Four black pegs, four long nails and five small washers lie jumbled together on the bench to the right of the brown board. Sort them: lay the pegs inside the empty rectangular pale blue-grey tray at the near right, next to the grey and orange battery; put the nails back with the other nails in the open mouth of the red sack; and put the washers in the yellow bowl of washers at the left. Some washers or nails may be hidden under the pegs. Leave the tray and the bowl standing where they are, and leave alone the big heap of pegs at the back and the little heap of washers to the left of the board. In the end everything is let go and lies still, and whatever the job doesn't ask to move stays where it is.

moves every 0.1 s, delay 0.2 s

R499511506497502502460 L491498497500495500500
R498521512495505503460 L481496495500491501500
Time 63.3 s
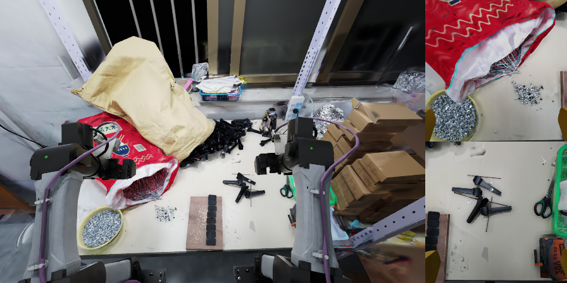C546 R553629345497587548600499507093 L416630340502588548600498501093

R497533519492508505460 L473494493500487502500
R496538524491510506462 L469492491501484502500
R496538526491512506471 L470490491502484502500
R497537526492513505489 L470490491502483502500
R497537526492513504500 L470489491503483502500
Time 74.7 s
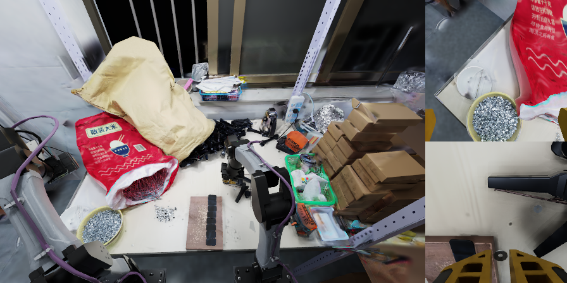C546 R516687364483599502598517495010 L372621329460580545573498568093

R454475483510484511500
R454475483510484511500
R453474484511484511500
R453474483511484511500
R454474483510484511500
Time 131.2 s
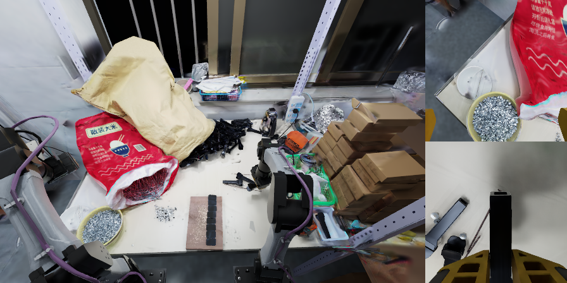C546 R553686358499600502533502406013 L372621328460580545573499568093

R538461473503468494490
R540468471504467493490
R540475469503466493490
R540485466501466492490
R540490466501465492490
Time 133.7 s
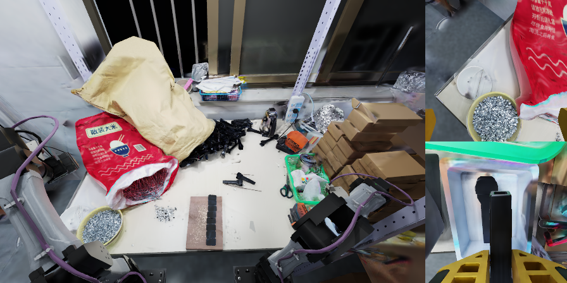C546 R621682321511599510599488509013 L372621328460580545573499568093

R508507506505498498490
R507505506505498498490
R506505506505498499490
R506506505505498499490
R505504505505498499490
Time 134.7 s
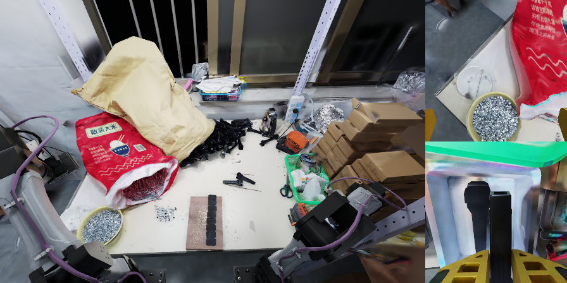C546 R623688322512599512599487509013 L372621328460580545573499568093

R504498504504498499490
R504497504504498499490
R504497504504498499490
R503497504504498499490
R502498503503498500490
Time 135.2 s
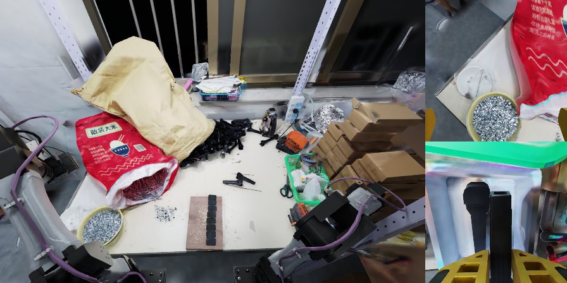C546 R623689322512598512599486510013 L372621328460580545573499568093

R501498502
R500498501
R501499501
hold
hold
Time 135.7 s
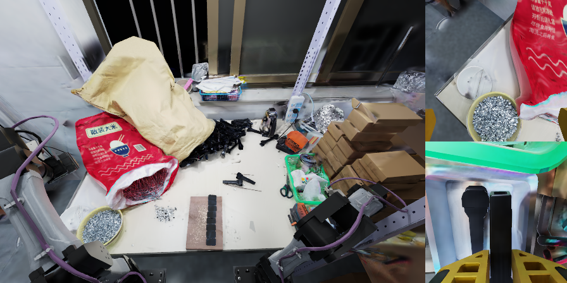C546 R624688323512598515598486511013 L372621328460580545573499568093

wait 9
R501498500
hold
hold
hold
hold
R500504500500502500490
R501509500
R500515500
R500520500
R498524498
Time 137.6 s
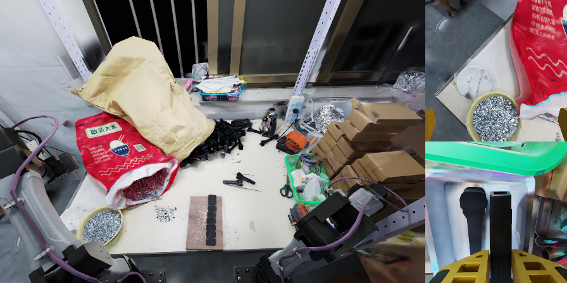C546 R624688323513598516598485511013 L372621328460580545573499568093

R496524498
R497521498
R497515498
R497514498
R496516498
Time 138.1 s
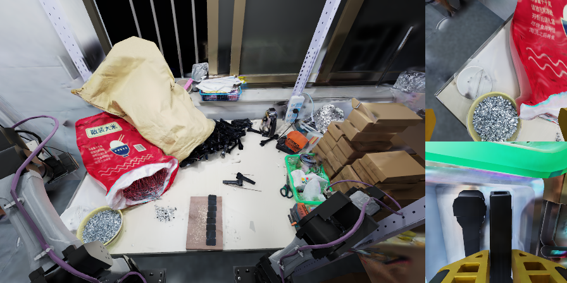C546 R625693323513598516598485511013 L372621328460580545573499568093

R495518497
R495519497
R495516497
R495512497
R495510497
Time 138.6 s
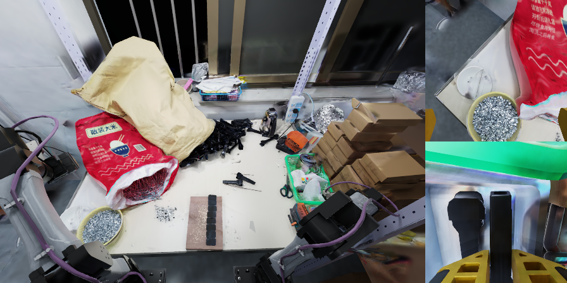C546 R625697324513598516598485511013 L372621328460580545573499568093

R495509497
R494509496
R494509496
R495508497
R498504499
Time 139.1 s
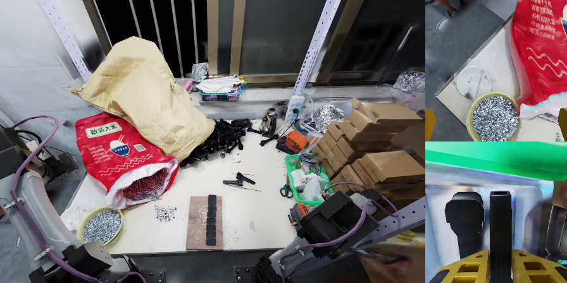C546 R625698323513598516598485511013 L372621328460580545573499568093

hold
hold
hold
hold
R499501499499500500514
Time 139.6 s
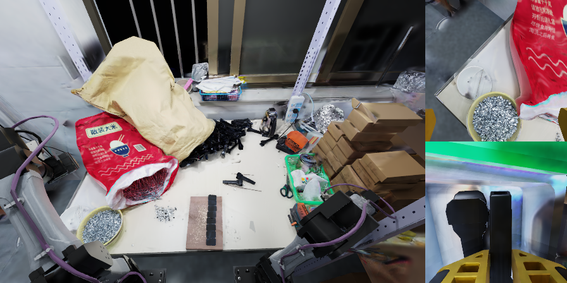C546 R624699323513598516599486509013 L372621328460580545573499568093

R499500499499500500507
R500500499499500500505
hold
hold
hold
hold
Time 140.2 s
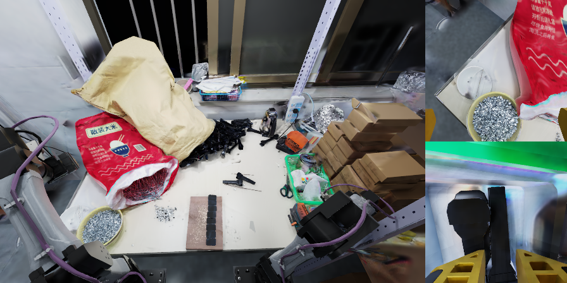C546 R624699323513598516599486509020 L372621328460580545573499568093

R500487500
R500475500
R501453500
R501433500
R487424498
R470424495
R454445492499500500515
R446466495499499501515
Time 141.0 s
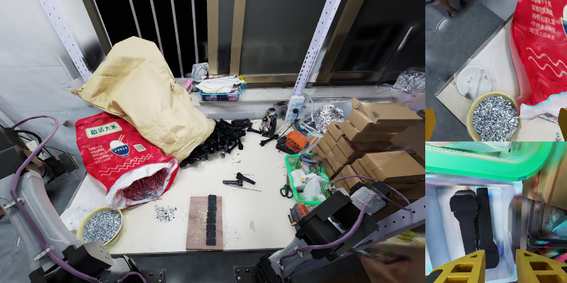C546 R626684324514598516598484509020 L372621328460580545573499568093

R445482495498499502508
R446494498496494502500
R450496504495490501500
R456496508496487499500
R458496511496486498500
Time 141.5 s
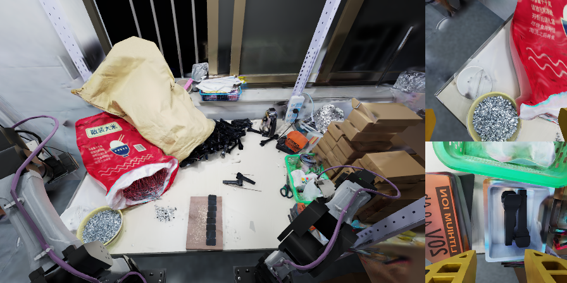C546 R607675326513598516598485515034 L372621328460580545573499568093

R460497512496485498500
R463497512496486498500
R462497512495485498500
R462498511495485498500
R463499510495485498500
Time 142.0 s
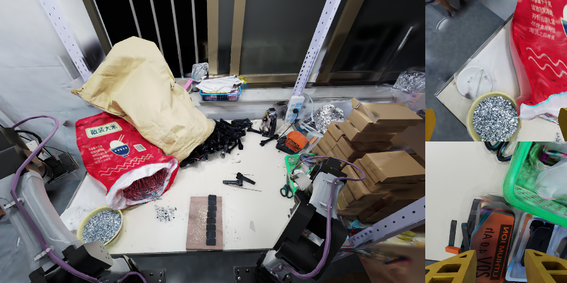C546 R591676335510599513592485537034 L372621328460580545573499568093

R464501511495485499500
R464503511494485499500
R466504511494486499500
R465504513494485499500
R466502515495485499500
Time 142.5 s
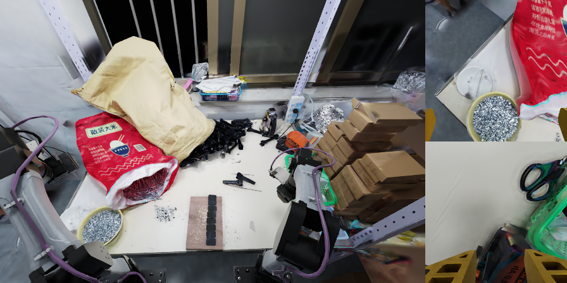C546 R576678344509599511580486558034 L372621328460580545573499568093

R468499517496485499500
R468498519496485499500
R467497520496484499500
R468497518496484499500
R467498518496483499500
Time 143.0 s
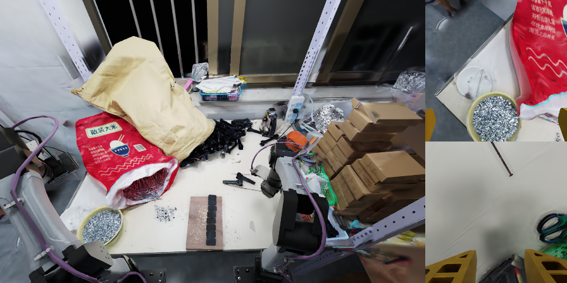C546 R561682352507600507566490575034 L372621328460580545573499568093

R467498517496482500500
R468498516496482500500
R467499517496481500500
R465499517496480500500
R466499516495481500500
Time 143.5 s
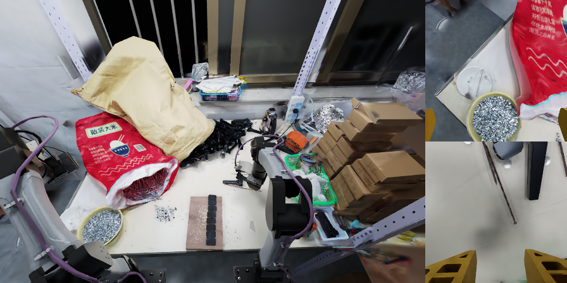C546 R546684362506600505548493587034 L372621328460580545573499568093

R465500515495480501500
R466501514495480501500
R468502513495480501500
R478500506495485501500
R482501503495487501500
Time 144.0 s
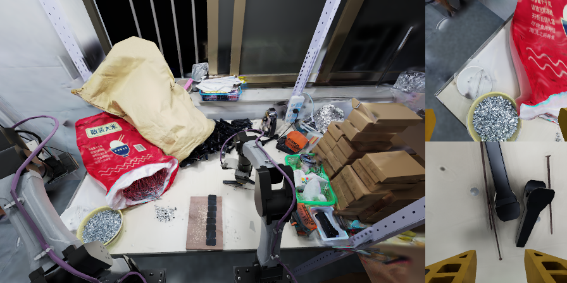C546 R532687372505600503527495596034 L372621328460580545573499568093

R484502501495489502500
R483503503496489502500
R483503502496489502500
R486504499496491502500
R490503498497494502500
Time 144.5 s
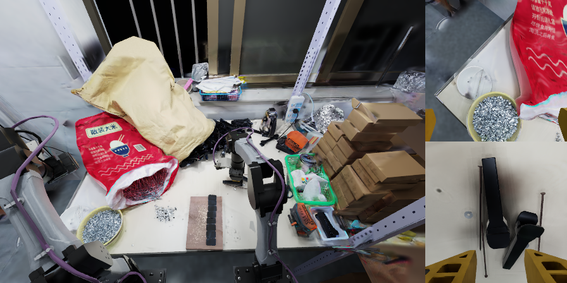C546 R526690376505600501515498599034 L372621328460580545573499568093

R493504497497496503500
R494503498498497503500
R494505498498497503500
R494507498498497503500
R494507498498497503500
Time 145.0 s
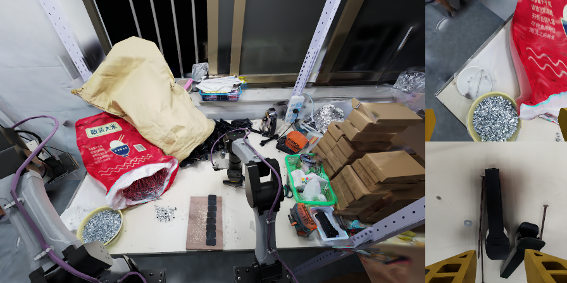C546 R524692376506600500511499599034 L372621328460580545573499568093

R494507497498497503500
R495506496498497503500
R495505495498497503500
R495504496498497503500
R495503496498497503500
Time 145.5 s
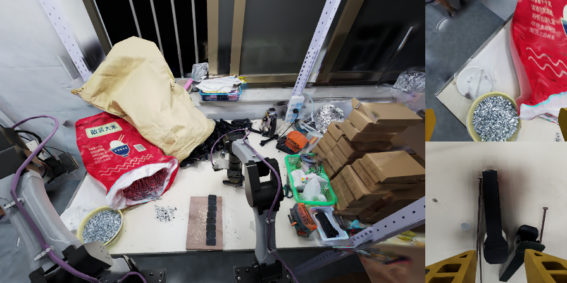C546 R524694377506600500511499599034 L372621328460580545573499568093

R494502497498497503500
R494502496498497503500
R495502496498497502500
R496501497498498502500
R497501498
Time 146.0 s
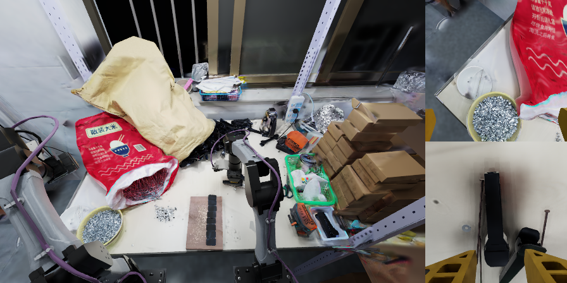C546 R524694376504600500510500599034 L372621328460580545573499568093

R499501498
hold
hold
hold
R500505499
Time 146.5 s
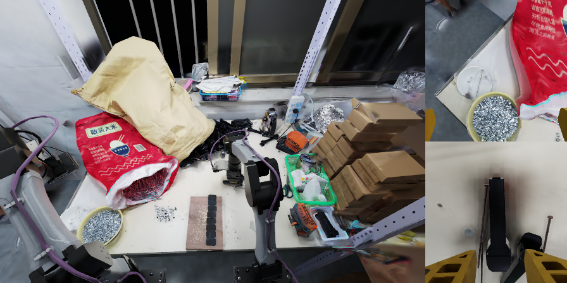C546 R523695376503600499508501600034 L372621328460580545573499568093

R499511499
R499517499500499499500
R499519501
R499517504
R499513506
R500511506503500500500
R500510506
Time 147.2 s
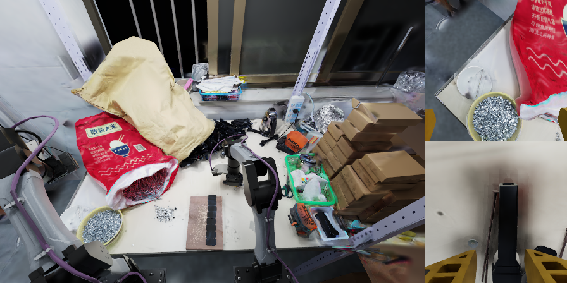C546 R522700374503600496508504600034 L372621328460580545573499568093

R500509505
R501508505
R501508504
R501506504
R501505504
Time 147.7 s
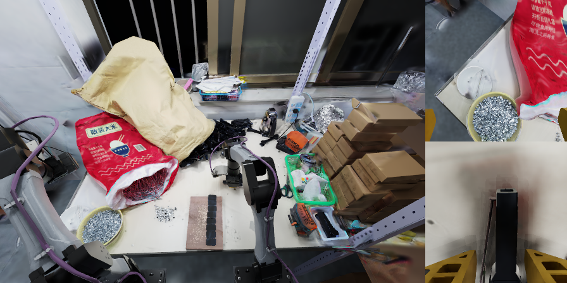C546 R522703375503600497507503600034 L372621328460580545573499568093

R501503504
R501502504
R501502503
R501502503
R501502503
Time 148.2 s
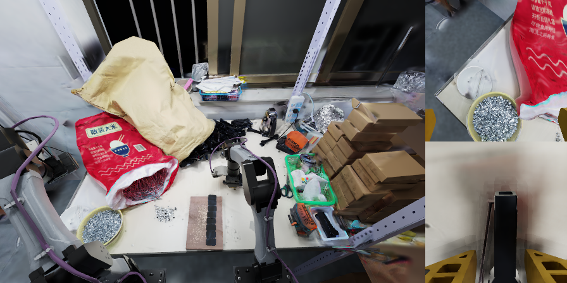C546 R522704375503600498507502600034 L372621328460580545573499568093

R501501502
hold
hold
hold
hold
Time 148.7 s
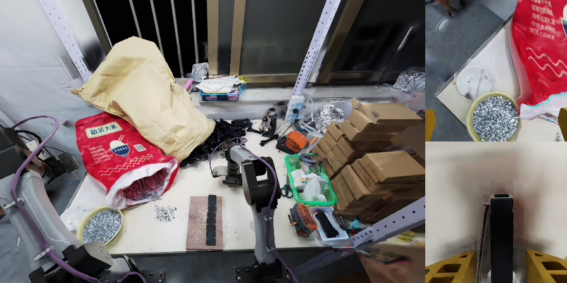C546 R522705375503600499507501600034 L372621328460580545573499568093

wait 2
R501499500500500500466
R501499500500500500466
R501499500500500500486
R501499500500500500488
R500499500500500500488
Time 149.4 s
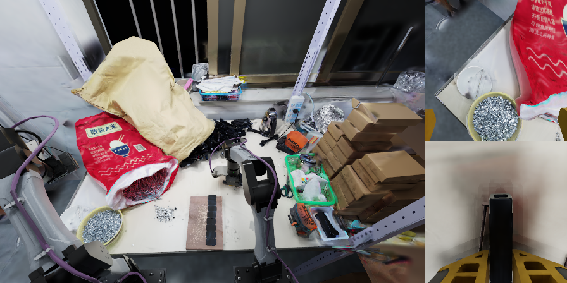C546 R522705376503600499507501600013 L372621328460580545573499568093

R500499499500500500488
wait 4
R500487500
R500475500
R502453499500502500490
R504432499501504500490
R512421495503512501490
R522418486504520501490
R537427474503527501490
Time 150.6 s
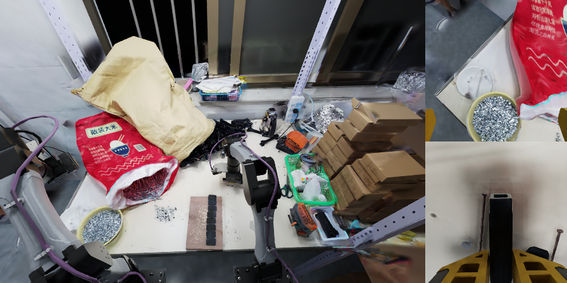C546 R522697376503600498508502600013 L372621328460580545573499568093

R546437469502530502490
R546456467502528502490
R543474464500526502490
R535485465500522502490
R533489470501521503490
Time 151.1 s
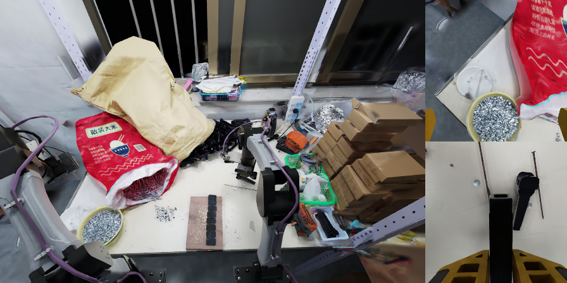C546 R537676369502600503536497593013 L372621328460580545573499568093

R533488473503521503490
R533486477505521503490
R532487479507521503490
R532488481508520504490
R530489483508520504490
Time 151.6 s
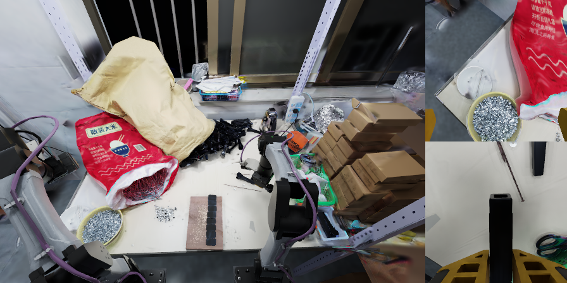C546 R553675355502600498558500581013 L372621328460580545573499568093

R531489484508520504490
R531489484508520503490
R530490484508519503490
R531489484508519503490
R532490483508519503490
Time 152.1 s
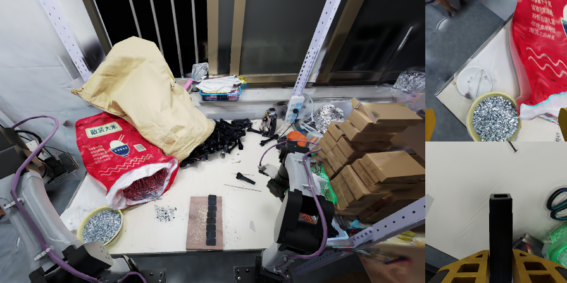C546 R567675344500600500577500564013 L372621328460580545573499568093

R531490484508518503490
R531491483508518503490
R532490484508517502490
R531490484508516502490
R532490485508516502490
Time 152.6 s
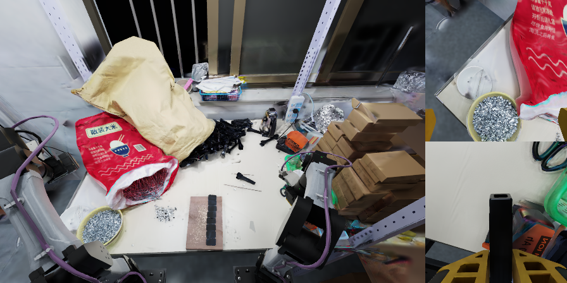C546 R582675334498600502591502542013 L372621328460580545573499568093

R533491486508516502490
R534491487507515501490
R538492493507512501490
R542492499506510500490
R545493502506508500490
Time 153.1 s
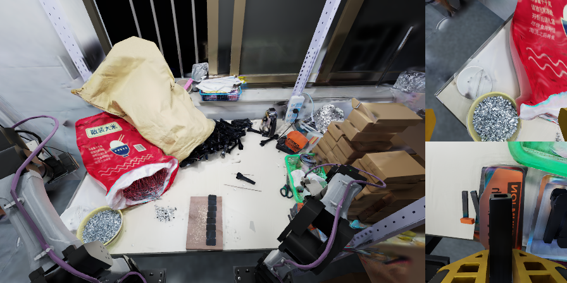C546 R596675323496600505598503519013 L372621328460580545573499568093

R543500505506504500490
R540507508506501500490
R536511511506499499490
R528506512506499498490
R521505512506499497490
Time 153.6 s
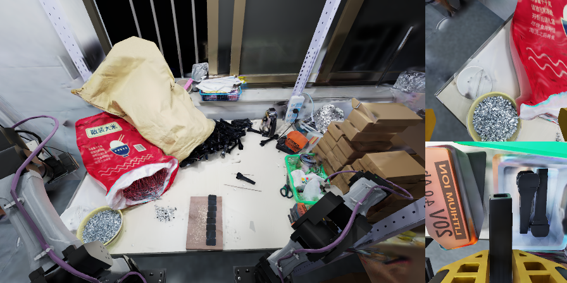C546 R611679320493600505599506509013 L372621328460580545573499568093

R516505512507500496490
R514507511506500497490
R512510509506500498490
R508511506505500499490
R505510505504501500490
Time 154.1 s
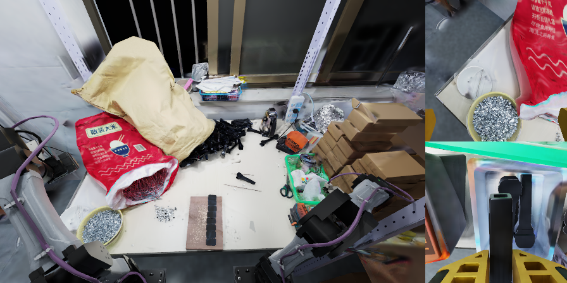C546 R616682321495600507599504511013 L372621328460580545573499568093

R505508506504501500490
R505508506504501500490
R504509506504501500490
R503507505504501500490
R504506505504501500490
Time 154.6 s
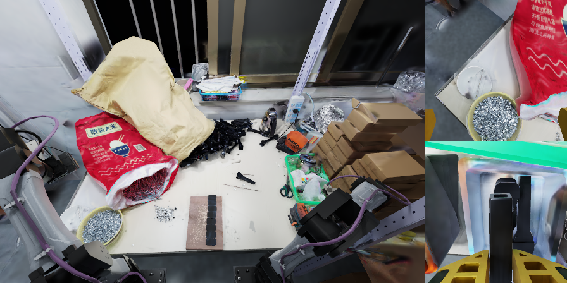C546 R617687322496600507599504511013 L372621328460580545573499568093

R504503506504501500490
R504502506504501500490
R503501505504501500490
R503500505504501500490
R502500505504501501490
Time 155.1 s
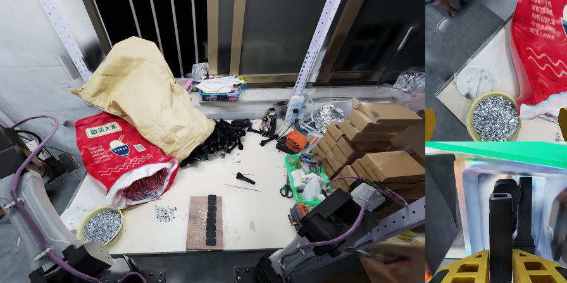C546 R617689322496600507599503511013 L372621328460580545573499568093

R503499505504501500490
R503499504503501500490
R503500503
R502500502
hold
